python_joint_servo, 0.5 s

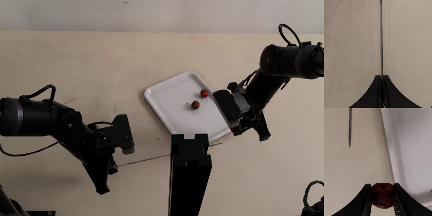R joints 9 96 -50 17 47 -107, 257 -181 73, -1 18 -98, 93 36 6, 23. L joints -47 77 -26 -17 29 44, 137 122 67, 8 -29 -95, -96 -29 0, 1. Camera -176 -1 687, 62 1 -78, 2 -100 0
right.servo_j([0.154, 1.674, -0.869, 0.294, 0.828, -1.869])
right.gripper.move(0.023)
left.servo_j([-0.815, 1.339, -0.455, -0.298, 0.512, 0.765])
left.gripper.move(0.001)

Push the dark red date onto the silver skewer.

right.servo_j([0.174, 1.580, -0.752, 0.298, 0.796, -1.855])
right.gripper.move(0.022)
left.gripper.move(0.000)
